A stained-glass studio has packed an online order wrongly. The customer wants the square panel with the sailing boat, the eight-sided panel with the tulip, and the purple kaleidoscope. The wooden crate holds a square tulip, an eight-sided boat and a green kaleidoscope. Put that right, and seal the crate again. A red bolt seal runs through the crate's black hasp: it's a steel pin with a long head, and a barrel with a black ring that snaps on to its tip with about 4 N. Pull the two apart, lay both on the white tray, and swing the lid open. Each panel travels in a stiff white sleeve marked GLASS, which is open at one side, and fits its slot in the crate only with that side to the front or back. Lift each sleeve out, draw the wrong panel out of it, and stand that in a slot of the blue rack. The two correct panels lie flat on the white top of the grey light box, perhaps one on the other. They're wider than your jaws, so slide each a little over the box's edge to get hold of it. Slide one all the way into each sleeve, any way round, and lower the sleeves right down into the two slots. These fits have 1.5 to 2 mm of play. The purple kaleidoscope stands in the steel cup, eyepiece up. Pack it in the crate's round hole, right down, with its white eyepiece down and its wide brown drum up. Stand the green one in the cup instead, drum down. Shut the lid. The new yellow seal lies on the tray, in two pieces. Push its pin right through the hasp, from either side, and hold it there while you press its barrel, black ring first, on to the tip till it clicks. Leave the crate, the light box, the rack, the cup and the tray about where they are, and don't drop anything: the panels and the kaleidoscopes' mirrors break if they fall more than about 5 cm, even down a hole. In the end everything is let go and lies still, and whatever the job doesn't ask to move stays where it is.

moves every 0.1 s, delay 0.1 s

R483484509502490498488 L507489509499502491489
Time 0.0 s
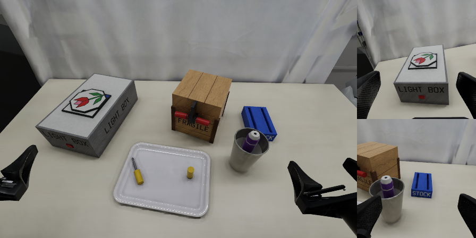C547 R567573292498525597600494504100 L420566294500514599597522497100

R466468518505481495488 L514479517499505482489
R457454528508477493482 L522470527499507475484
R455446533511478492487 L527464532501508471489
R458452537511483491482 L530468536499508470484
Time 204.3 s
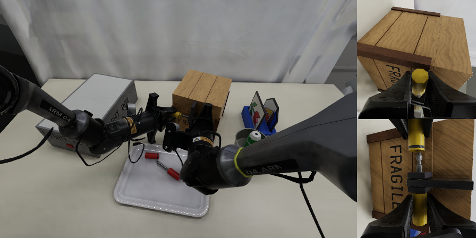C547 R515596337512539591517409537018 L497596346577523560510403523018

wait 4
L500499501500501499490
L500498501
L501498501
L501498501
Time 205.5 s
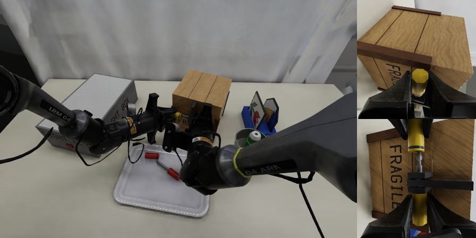C547 R515596337512539591517409537018 L497595346577523559510403524018

L501498502
hold
hold
hold
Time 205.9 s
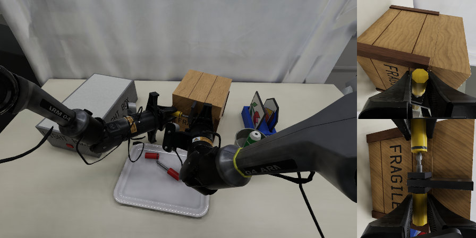C547 R515596337512539591517409537018 L497595346577522559510403523018

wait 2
L501501499
L503501499
L505501498
L507501497
R498500500 L509502497
R497500501 L510502496
R497500501 L509502496
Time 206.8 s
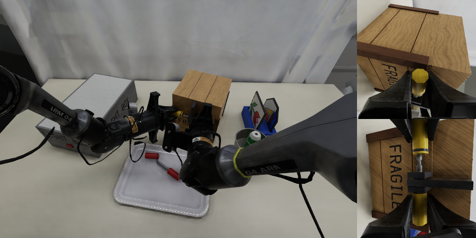C547 R515596337513539591517409537018 L499595346577522560509403524018

R496501502 L510501496
R495501502 L511501495
R495501502 L510501495
R495500502 L511500494
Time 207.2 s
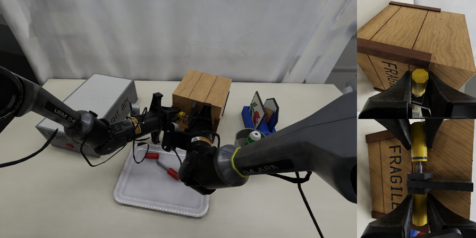C547 R515596338513539591517408536018 L500595346577522560509403524018

R495500502 L513500493
R495501502 L513500493
R495500502 L511500494
R495500502 L510500495
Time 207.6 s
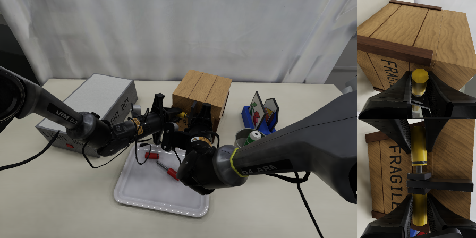C547 R515596338514539591517408537018 L501595345576522561509403524018

R495501502 L509500495
R496500502 L509500495
R496500502 L509500495
R500500500500500500490 L500500500500500500490
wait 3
L501500499
L501500498500502500490
L501501497
L500500497501502500490
R499500500 L502500497
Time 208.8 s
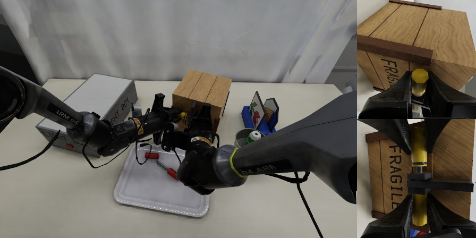C547 R515596338514539591516408536018 L501595345576522561509403524018

R498500501 L503500496
R497500501 L505500495
R496500501 L506500495
R496500501 L508500494
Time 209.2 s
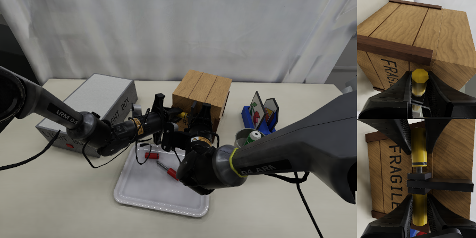C547 R515596338515539591516408536018 L501595345576522561509403524018

R497500501 L510500493
R496500501 L509500493
R497500501 L509500493
R496500501 L509500493
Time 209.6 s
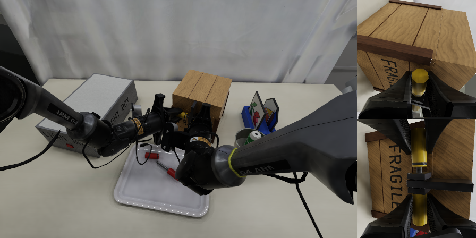C547 R515596338515539591516408536018 L501595345576522561509403524018

R496500501 L509500493
R496500501 L509500493
R496500501 L509500493501503501490
R496500501 L509500493501503501490
R497500501 L509500493
R497500501 L509500493
R496500501 L509500493
R495500501 L511500492501503501490
R494500501 L512500491501504501490
R492499501500498501490 L513500489501505501490
R491499502500497502490 L515500488501505500490
R490499502500497502490 L515500487501505500490
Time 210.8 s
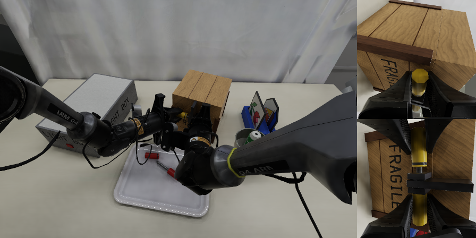C547 R515596338516539591516408536018 L501595345576522561509403524018

R488499502500496502490 L517500486501506500490
R487498502500496502490 L518500485501506500490
R486498502500496503490 L519500484501507500490
R486498502500496503490 L519500484501507501490
R486498502500496503490 L519500484501507500490
R486498502500496503490 L519500484501507500490
R486498502500496503490 L519500484501506500490
R486498502500496502490 L519500484501506500490
R486498502500495502490 L519500484501507501490
R486498502500495502490 L519500484501507501490
R486498502500495502490 L519500484501507500490
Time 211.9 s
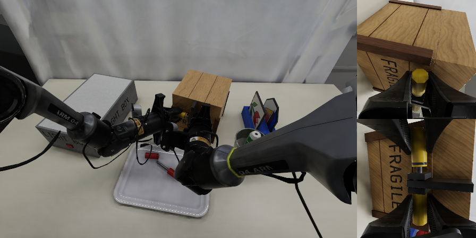C547 R515596338516539591517408536018 L501595345576522561509403524018

R486498502500495502490 L519499483501507500490
R486498502500495502490 L520498482502508500490
R486498502500495502490 L521498480502508500490
R486498502500495502490 L521497479502509500490
R486498502500495502490 L522497478502509500490
R486498502500495502490 L522496478502509500490
R486498502500495502490 L522496478502509500490
R486498502500495502490 L522497478502509500490
R486498502500495502490 L522497478502509500490
R486498502500495502490 L522497478502509500490
R486498502500495502490 L522497478502509500490
R486498502500495502490 L522496478502509500490
R486498502500495502490 L522496478502509500490
R486498502500495502490 L522497478502509500490
R485498501500495502490 L522497477502510500490
R485497501500495502490 L523496476502510500490
R484497501500495502490 L523496475503510500490
R484496500501494502490 L523496474503511500490
R483496500501494502490 L523496473503511500490
R483496500501494502490 L520496474502511500490
R483495500501494502490 L520496473503511500490
R483495499501494502490 L520497472503511500490
R483495499501494502490 L520496473502511500490
R483495499501494502490 L520496473502511500490
R483495499501494502490 L520497473502511500490
R483495499501494502490 L520496473502511500490
R483495499501494502490 L520496473502511500490
R483495499501494502490 L520497473502511500490
R483495499501494502490 L520497473502511500490
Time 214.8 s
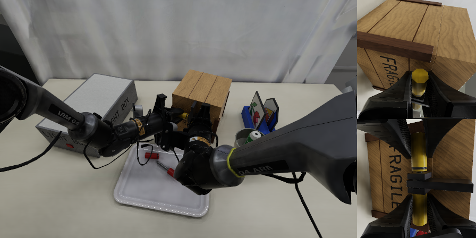C547 R515596338516539591516408536018 L502595345577522560509403523018

R483495499501494502490 L520497473502511500490
R485496499501494502490 L517497477502509500490
R488497500500495502490 L514498481502508500490
R491498500500496502490 L511498485501507500490
R494499500500496502490 L508499489501505500490
R496500500500496501490 L505500493500504500490
R499500500500497501490 L503500497500502500490
R498500500500497501490 L503500496
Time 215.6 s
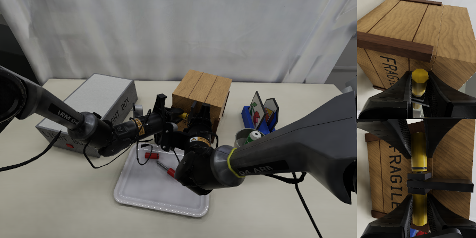C547 R515596338515538591516408536018 L502595345577522560510403523018

R498500500 L503500496
R498500500499498501514 L504500496500502500514
R498500500499498501511 L504500496500502500511
R498500500499498501509 L504500495500502500509
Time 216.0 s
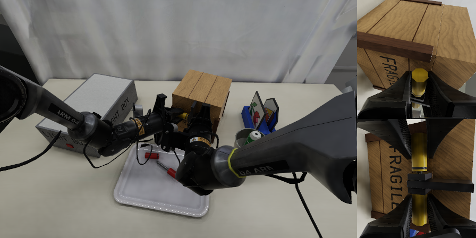C547 R514596338514538591516408536023 L503595344578522559510403523024

L502500497
R503499499
R503499499
R504496488 L490498493
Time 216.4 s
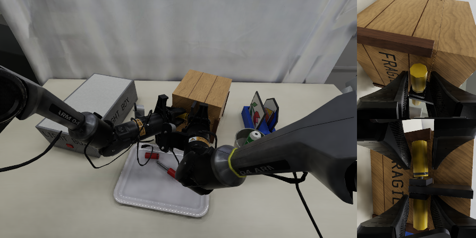C547 R513596338512539592515408537028 L504595344579522558510403523028

R505493476 L481496486
R510491464 L470489478
R514492457 L462481475
R513495469 L471484484
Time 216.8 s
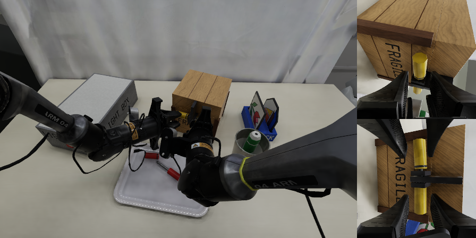C547 R514594330510539591516409538028 L499593338579522557510403524028

R510497484 L483491492
R506498495 L493497498
R505499498 L495499500
R505499498 L496499500
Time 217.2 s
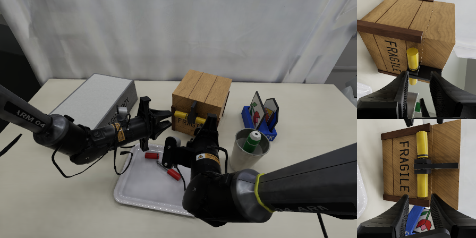C547 R515593325510539591516409538028 L494590335579522557510403523028

R505499498 L497499499
R504500499 L497499500
R502500499 L497499500
L498499501
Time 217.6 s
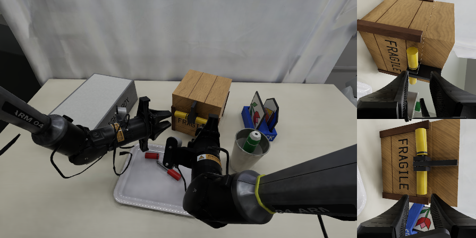C547 R516592325512539591516408537028 L493590335579522557510403523028

hold
hold
hold
hold
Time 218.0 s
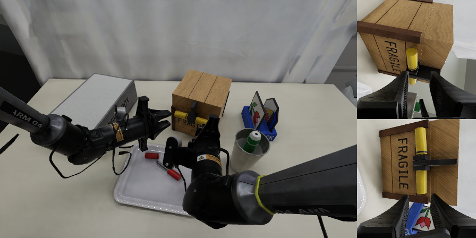C547 R516592324512538591516408536028 L493590335579521557510403523028

hold
hold
hold
hold
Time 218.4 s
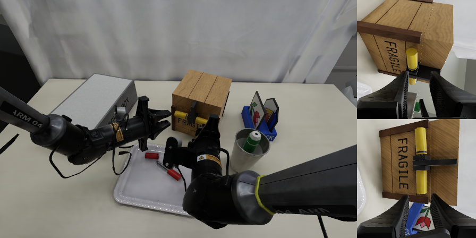C547 R516592324512538591516408536028 L493590335579521557510403523028

hold
hold
hold
hold
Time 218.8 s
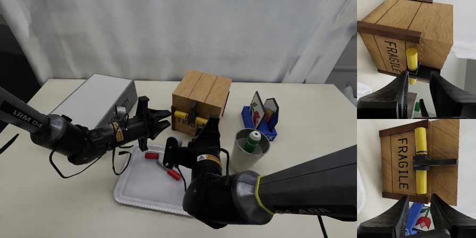C547 R516592324512538591516408536028 L493590335579521557510403523028

hold
hold
hold
hold
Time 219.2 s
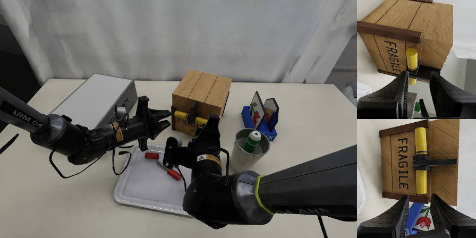C547 R516592324512538591516408536028 L493590335579521557510403523028

done
